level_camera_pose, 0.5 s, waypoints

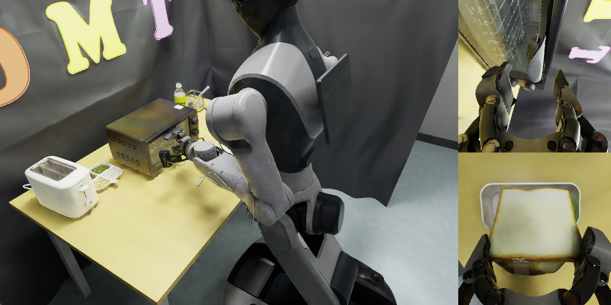R 17 786 1147, -56 80 -23, -53 -13 84, 108. L -226 695 1072, -59 20 79, -18 -98 11, 50. Camera 872, 0 58 81, 100 0 0
R504697537444580477447487584108 L443674518441520579482402511050

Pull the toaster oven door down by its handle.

R507697542445580478447486583101
